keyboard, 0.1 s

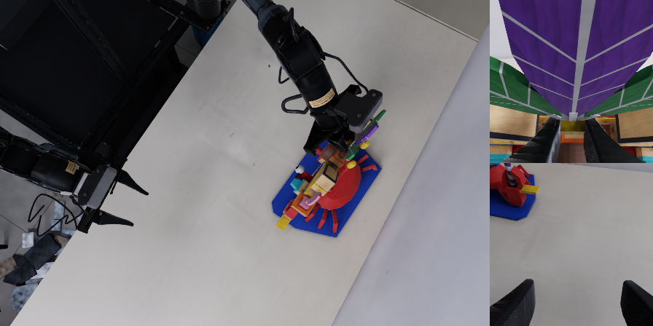R -232 736 66, 72 60 -34, -41 -2 -91, 62. L 204 683 190, 52 74 -43, -60 -4 -80, 20. Camera 964, 0 98 21, 100 0 0

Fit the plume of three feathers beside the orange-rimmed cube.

L> f1 x20
